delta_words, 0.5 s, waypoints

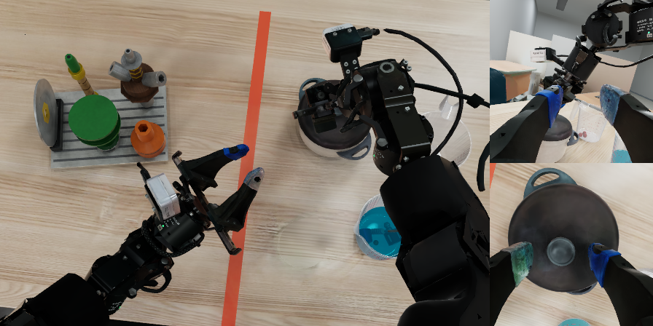R 136 807 354, -11 94 32, 96 1 28, 46. L 8 713 237, 72 -43 54, 49 -22 -84, 33. Camera 897, 0 95 31, 100 0 0

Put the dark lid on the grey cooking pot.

R right 5 up 24 near 10 tipnear 1 cw 1 open 3 L right 0 open 1
